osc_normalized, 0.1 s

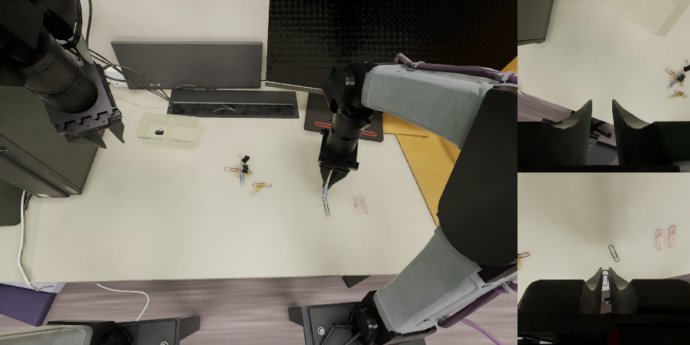R 291 -207 62, -6 -5 -100, -35 -94 7, 8. L 320 215 213, 36 15 -92, 38 -93 -1, 27. Camera 57 -5 544, 48 -8 -87, -7 -100 5

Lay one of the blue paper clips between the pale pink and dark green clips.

[-0.022, -0.080, -0.029, 0.016, 0.004, 0.082, 0.94, 0.000, 0.000, 0.000, 0.000, 0.000, 0.000, 0.41]
